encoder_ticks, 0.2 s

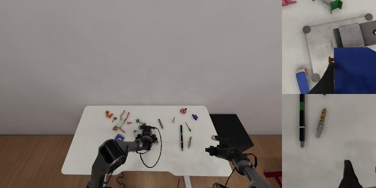R joints -24 68 -21 28 25 -37, 219 -357 184, 41 0 -91, -17 -98 -8, 35. L joints -49 113 -58 61 27 -100, 329 53 128, 51 -4 -86, -4 -100 2, 74. Camera -49 76 1019, 67 2 -75, 1 -100 -2
1776,2826,1806,2369,2333,1625,35,1486,3338,1388,2742,2360,905,74

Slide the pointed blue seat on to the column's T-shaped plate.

1776,2826,1806,2369,2333,1625,36,1479,3345,1384,2755,2367,891,32
